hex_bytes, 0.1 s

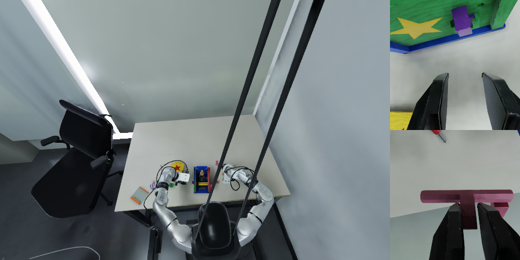R 166 934 487, -19 73 66, -98 -19 -7, 12. L -78 1015 412, 52 85 5, -20 19 -96, 28. Camera 1094, -1 76 65, 100 2 0

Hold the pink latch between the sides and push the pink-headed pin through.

83E9187C57F182681BFFF7768067E48357278F9A82
